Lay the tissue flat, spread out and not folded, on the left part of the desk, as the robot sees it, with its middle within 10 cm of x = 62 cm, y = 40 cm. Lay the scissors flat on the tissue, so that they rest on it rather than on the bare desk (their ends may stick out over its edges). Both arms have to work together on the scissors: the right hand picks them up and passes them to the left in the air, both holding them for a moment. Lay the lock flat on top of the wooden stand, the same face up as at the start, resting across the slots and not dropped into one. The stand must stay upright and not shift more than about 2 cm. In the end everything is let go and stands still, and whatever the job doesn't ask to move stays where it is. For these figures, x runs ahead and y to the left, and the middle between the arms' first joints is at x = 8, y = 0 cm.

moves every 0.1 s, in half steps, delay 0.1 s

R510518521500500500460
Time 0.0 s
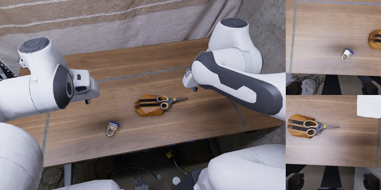C557 R568647354502600497597499523078e589559244 L443645332501600502597498522078e467560218

R517534543500500500460
R532566577500500500475
R546596605
R557616628494498499508
R560626641492498498500
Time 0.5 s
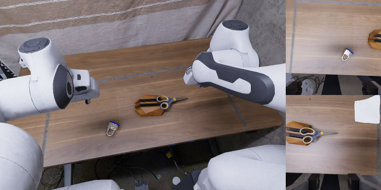C557 R571653363500600502598500521036e588557253 L443645332501600502597498522078e467560218

R561630647491496496500
R561630649493496496500
R559628649493496496500
R557626646495496497500
R555624646
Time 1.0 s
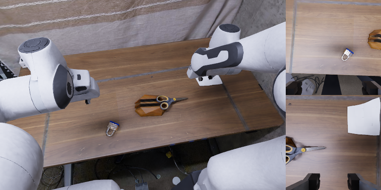C557 R582676389501600501598499521036e583556293 L443645332501600502597498522078e467560218

R551624645
R546614631498498502500
R543604618
R527574582
R513544550
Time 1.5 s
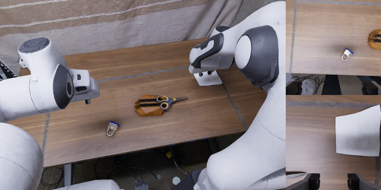C557 R590692409502600500598498521036e582565318 L443645332501600502597498522078e467560218

R502522525
R497508512
R497504505
R498506502
R498506502
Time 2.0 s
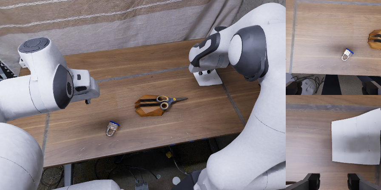C557 R592696414502600500598498522036e582569324 L443644332501600502597498522078e467560218

R500506500
R500506500
R502506500
R502506500
R500504502
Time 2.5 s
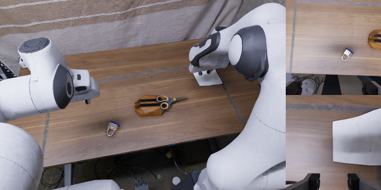C557 R591696413500600500597500522036e582569325 L443644332501600502597498522078e467560218

hold
hold
hold
hold
hold
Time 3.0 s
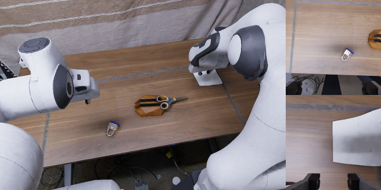C557 R591697414500600500597500522036e582571326 L443644332501600502597498522078e467560218

hold
R498514508
R496528516
R495552532
R492574545
R495564540502498500500
R496568544
R498564545
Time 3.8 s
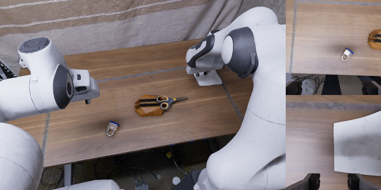C557 R590706418500600498597500523036e582577333 L443644332501600502597498522078e467560218

R499556543
R498552534
R499546522
R501538515
R502524511
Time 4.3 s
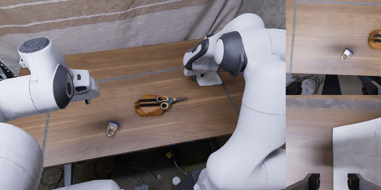C557 R589715423500600498597501523036e581584339 L443644332501600502597498522078e467560218

R502518509
R502514509
R502514509
R500512508
R500514508
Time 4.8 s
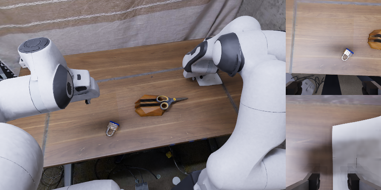C557 R589719423500600498597501523036e582587341 L443644332501600502597498522078e467560218

R500514508
R501514506
R503512507
R503508507
R502502509
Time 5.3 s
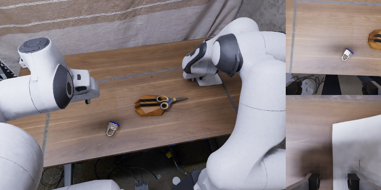C557 R589722423500600498597501523036e582588342 L443644332501600502597498522078e467560218

R500500508
R500498508
R501500506504498501464
R502500502502498500464
R500502500500498500482
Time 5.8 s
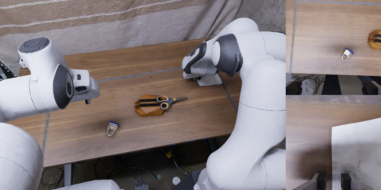C557 R589722424500600500597500523008e582589343 L443644332501600502597498522078e467560218

R500502500500500500492
R500500500500500500492
R500500500500500500492
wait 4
R476496499 L478500481500488500470
R453494500 L455498461500476500470
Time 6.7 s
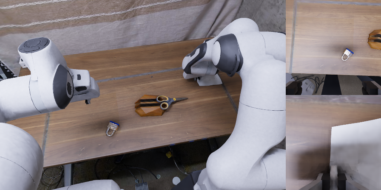C557 R589722424500600500597500524008e581589343 L443644332501600502597498523062e468560218

R410486498 L430496439498462500486
R378478497 L412496417498454502508
R344478493501502496492 L407496403498448502500
R326480491499500496492 L408496397499446504500
R319482486499498496492 L413498396499446504500
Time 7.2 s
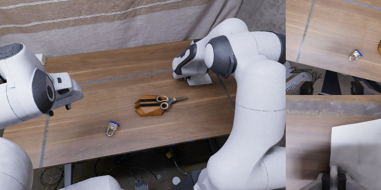C557 R570721424498600500596502526008e575589342 L429644324502600501589498545048e472562216

R321484484499498496492 L414498399499446504500
R327486483497496495492 L416500399497446503500
R332490482497494495492 L416500401497448503500
R335496479497492493492 L419500406498448502500
R335502477499492494492 L422502411498450502500
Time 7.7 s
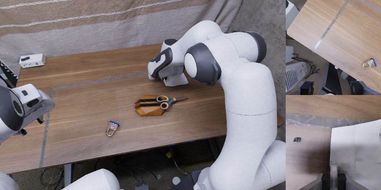C557 R530719421496600500595503532008e558590339 L409642306501600501568498574048e482565214

R334504471500488492492 L451502436498464502500
R335506467500486492492 L476500460498480502500
R337504459500484490492 L494500480497490503500
R340504454500484490492 L503498488495494503500
R342502448502482490492 L503498488495496503500
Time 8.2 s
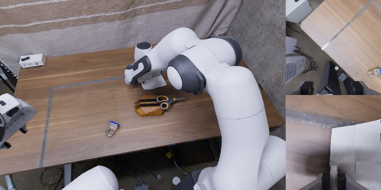C557 R496719412496600499590504543008e545594335 L402643299501600502557498582048e485565215

R343502442502482490492 L502498490
R344502436502480490492 L504498491
R348502431502478490492 L506498493
R350502427504476491492 L505498497
R351502423504474491492 L504500499
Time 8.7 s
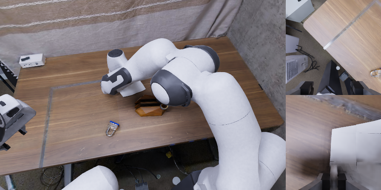C557 R468719399496600498583504555008e534599330 L402642298500600500556500583048e485565215

R354502420506472491492 L504502501
R355502416506470491492 L504504501
R355502414506470491492 L502504500
R356504410508468492492 L502504500
R358506410508466494492
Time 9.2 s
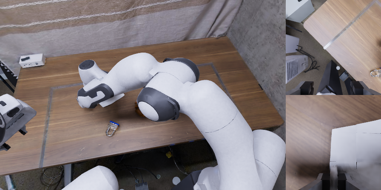C557 R439719380497600497569505572008e523607323 L403642298500600499556501583048e485566214

R359510408508464494492
R363512409508462494492
R366514412510460494492
R383514426509464496492
R399514440509468496492
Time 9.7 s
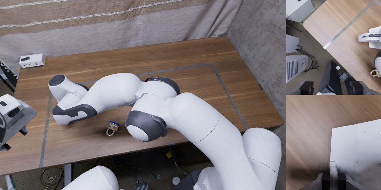C557 R413720358498600496551504586008e513620315 L403643298500600499556501583048e485566214

R435510471509478496492
R464506498511488496492
R484500515511494498492
R496496518509496496492
R501492513509496496522
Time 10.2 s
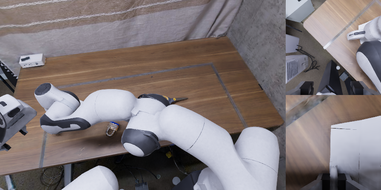C557 R402722352498600496541504591008e509635310 L403643298500600499556501583048e485566214

R502494509507498495522
R501494504507498495519
hold
hold
R497500495
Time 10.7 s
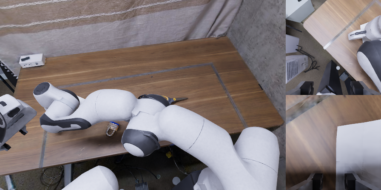C557 R403721353500600500539500592028e509635310 L403642298500600500556500583048e485566214

R497502495
hold
hold
hold
hold
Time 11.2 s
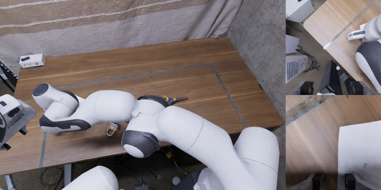C557 R402722353500600500540500592028e509636309 L403642298500600500556500583048e485566214

hold
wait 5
R508472502
R516444504
R543422510501496504509
R557420509501494504509
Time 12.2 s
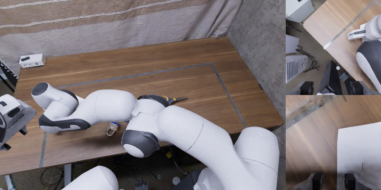C557 R402719353500600501540499592030e510633310 L403643298500600500556500583048e485566214

R602406513501488506505
R642408514502482511500
R635430502500482508500
R662432498500478510500
R681434496503472513500
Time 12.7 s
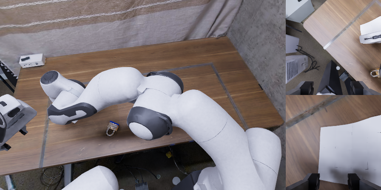C557 R413706360492600504536499593036e517607314 L403643298500600500556500583048e485566214

R699432498504468517500
R717436502506468518500
R727440502508470518500
R730456501508472518500
R728470498506474518500
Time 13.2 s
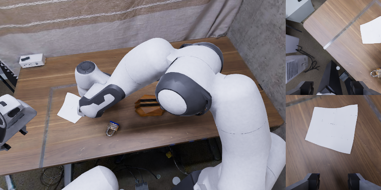C557 R442696367479598506521498598036e537583318 L403643298500600500556500583048e485566214

R724486497505476515500
R719496501507476516500
R716504504509478516500
R712508505509478516500
R712510505509478516500
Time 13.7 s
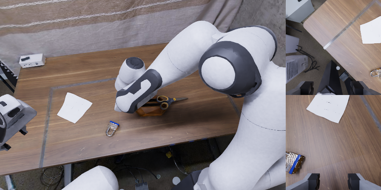C557 R481695373465594505505496600036e565571322 L403643298500600500556500583048e485566214

R710512507509480514500
R706516506509480516500
R698522504509478516500
R688526502508476520500
R679530499507476522500
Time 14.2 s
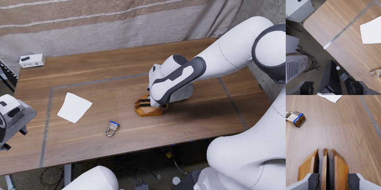C557 R516696380458591506495491600036e593571324 L403643298500600500556500583048e485566214

R671530498507476524500
R664528498504474526500
R661526497504474526500
R656522500506474526500
R636516504506476526500
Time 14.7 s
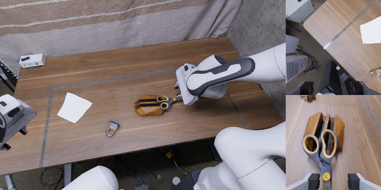C557 R553700385449586503484487598036e626580317 L403643298500600500556500583048e485566214

R618514506507478524500
R562508500506482520500
R516504493505486513500
R481502485502488509500
R470500479501490504500
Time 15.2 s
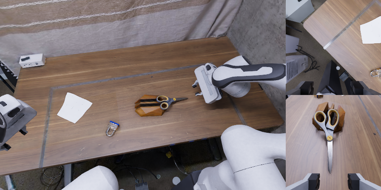C557 R575702389440580502479482596036e644590306 L403643298500600500556500583048e485566214

R474500478502490502500
R479502477502492502500
R484504478502492502500
R490504479
R497504487
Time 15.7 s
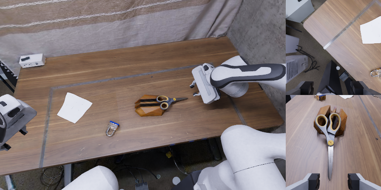C557 R571702387440580500475481595037e644590306 L403643298500600500556500583048e485566214

R502502492
R505500497
R504500499
hold
hold
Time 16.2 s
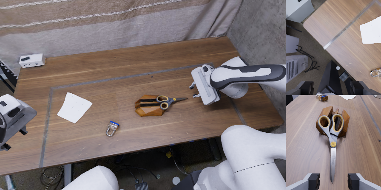C557 R571702386439580500474481595037e645590306 L403643298500600500556500583048e485566214

hold
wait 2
R487514501498502500500 L526510520501492496500
R477530501494502499500 L552518541501486494500
R456554502490500498500 L596532573500478490500
R441576505486500497500 L628542597499472487500
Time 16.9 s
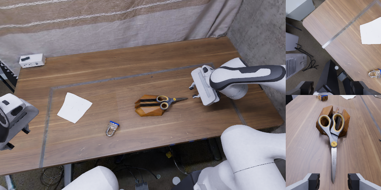C557 R570705385439580499474482595037e644592309 L408644302502600500550499586048e484566214

R441574509488502497500 L645550611497470485500
R447566515492504498500 L649554614495468485500
R463552518494504499500 L644556615494468482500
R476542517496506499500 L641560618494466482500
R486532517497506497500 L641562620492466480500
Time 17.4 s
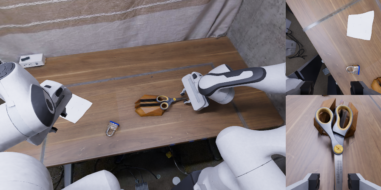C557 R560715384439579496473485595037e641596319 L432651319508600503532495595048e481564216

R492524517497506497500 L644564623490466479500
R494518517497504497500 L645562627491468477500
R496514518497504497500 L648558632491468477500
R498512518497504495500 L651560637491468477500
R498510518497504495500 L653562637489466477500
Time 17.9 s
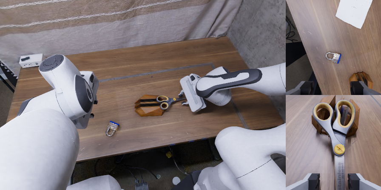C557 R559718383439579496473485595037e640599321 L461661340516598506507493599048e473556234

R500510518497504495500 L658564636489466475500
R500508518497504495500 L660566637489466475500
R500508518497504495500 L662568637492466473500
R500508516 L664570636492466473500
R498506510 L654568625492470473500
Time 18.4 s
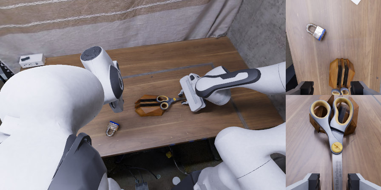C557 R559719385440580496474486596037e639599323 L487670361524597510483494598048e468554259

R499502504 L644564615491472475500
R500500500500500502463 L600550584492482480500
R502500498500500502463 L561536555493490486500
R502498498500500502480 L532524532494496492500
R503498497500500502487 L520514519495500495500
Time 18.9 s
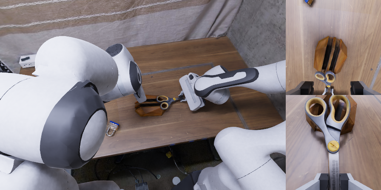C557 R558719386440580496475486596013e639600324 L502676373531594512471498596048e465558278

R503498497500500502487 L517508514
R503498497500500502487 L518508512
R503498497 L516510512
L515512507
L511510505
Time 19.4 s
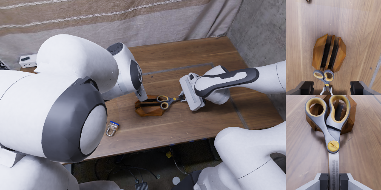C557 R559719386440580496475487596013e639600323 L504677375532594511471498596048e465558280

L506506501
hold
hold
L497496497
L497496497
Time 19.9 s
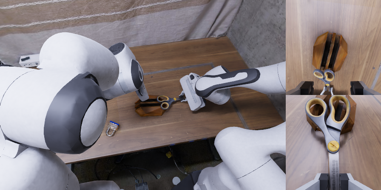C557 R559719386440580495475487596013e640600323 L505678376533594509471501596048e464559283

L497496497
L497496497
L497496497
L497496497
L497496497
L497496497
L499496496
L499496496
L499496496
L499496496
L497498495
L497498495
L497500495
L497502495
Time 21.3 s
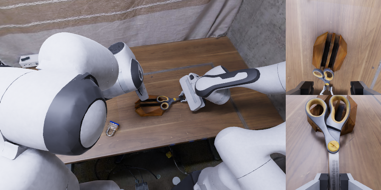C557 R558719386440580495475487596013e640600323 L505677376533594510472500596048e464559282

L499502496
hold
hold
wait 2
R498472500499500496490
R494442499499500494490
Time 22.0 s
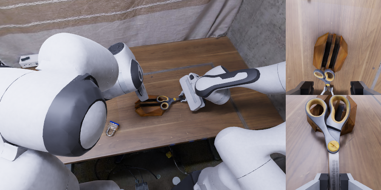C557 R558719386440580496475486596013e639598322 L505678375533594509472500596048e464559282

R480396496498502489490
R472358489496502483490
R436364475491504469490
R404386464489504459490
R370426456487504450490
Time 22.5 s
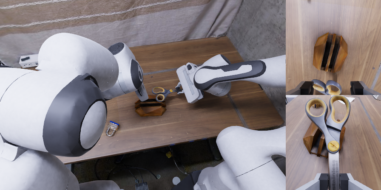C557 R549699387440580498475484595013e635589318 L505678375533594509472500596048e464559282

R350452458489504448490
R359466470493504451490
R377468482497506458490
R430476503499506469490
R476484515499508479490
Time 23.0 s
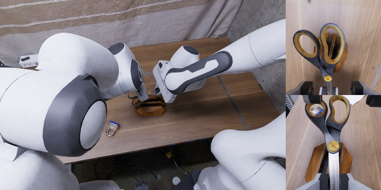C557 R521690378461592492471495595013e607572321 L505678375533594509472500596048e464559282

R508492520499508487490
R518498519497508493490
R513500513495508495490
R508498512497506497490
R500494508497506497490
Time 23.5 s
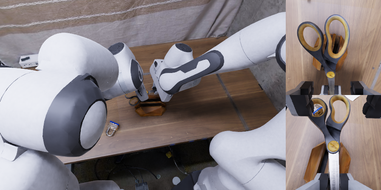C557 R520689379466594493472497596013e600568320 L505677375533594510471500596048e464559282

R497494505
R496496501
R496498499
R497498497
hold
